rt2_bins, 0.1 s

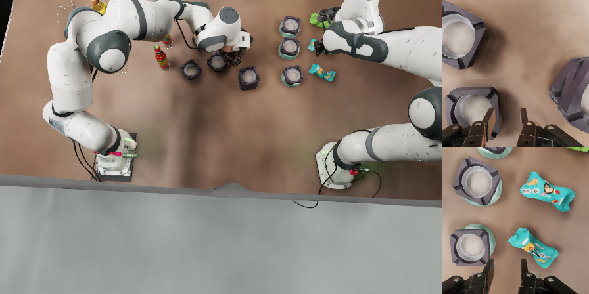R 432 -400 182, 0 0 -100, 25 -97 0, 36. L 416 13 77, 3 -2 -100, -69 -73 0, 35. Camera -202 12 1210, 18 1 -98, 6 -100 0

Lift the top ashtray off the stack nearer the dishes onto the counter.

0 128 128 128 128 128 128 154 116 111 137 128 129 111 154
